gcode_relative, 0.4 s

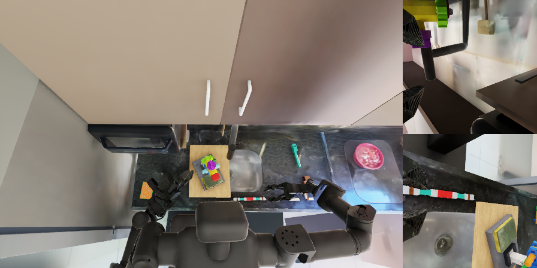R 236 -325 72, -6 74 -67, 100 8 1, 31. L 318 96 299, 67 -68 30, -18 24 95, 60. Camera 77 58 1347, 39 -1 -92, 0 -100 1

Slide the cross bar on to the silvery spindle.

T1 G91 G1 X-9.4 Y-31.4 Z-16.4 A1.5 B0.5 C-2.6 S29.7
T2 G91 G1 X0.0 Y0.0 Z0.0 A0.0 B0.0 C0.0 S60.0
